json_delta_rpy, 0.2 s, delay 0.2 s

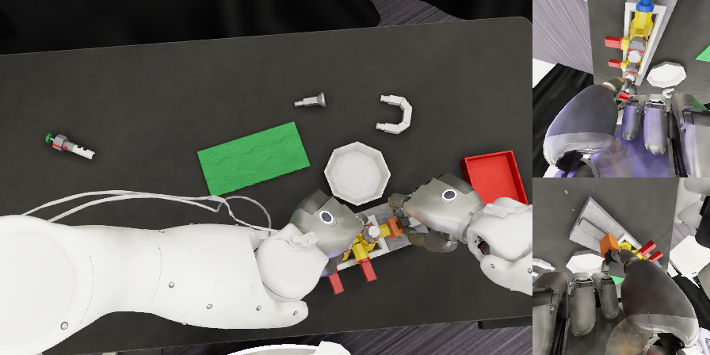R 358 -240 91, -5 17 -98, -97 -25 0, 13, tips -46 -87 195, -43 -106 194, -28 -76 99, -8 -78 92, 10 -84 81. L 330 -129 148, -6 -20 -98, 87 -48 5, 0, tips -36 96 191, -36 101 191, -19 77 101, 2 79 94, 19 86 84. Camera 241 7 956, 25 -2 -97, -10 -100 0

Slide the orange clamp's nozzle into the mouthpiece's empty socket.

{"right": {"position": {"x": -0.4, "y": 2.7, "z": 0.1}, "grip": 0.00}}
